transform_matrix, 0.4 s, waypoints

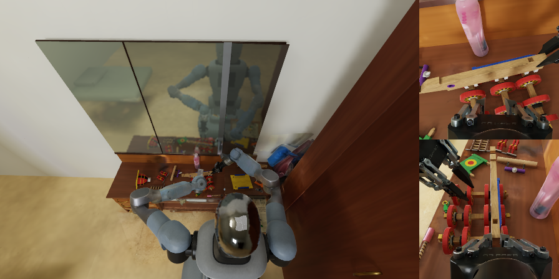R 594 87 95, -11 63 -77, 99 17 -1, 14. L 520 179 99, 52 6 -85, -7 -99 -11, 35. Camera -124 76 1340, 66 2 -75, 3 -100 0
right matrix: -0.124 0.986 -0.112 0.594 0.755 0.167 0.633 0.087 0.643 -0.006 -0.766 0.095; gripper: 0.014
left matrix: 0.854 -0.068 0.516 0.520 -0.114 -0.992 0.058 0.179 0.508 -0.108 -0.854 0.099; gripper: 0.035

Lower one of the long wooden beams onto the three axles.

right matrix: -0.125 0.986 -0.112 0.594 0.755 0.168 0.634 0.087 0.644 -0.005 -0.765 0.095; gripper: 0.000
left matrix: 0.950 0.180 0.254 0.536 0.174 -0.984 0.046 0.166 0.258 0.001 -0.966 0.070; gripper: 0.034
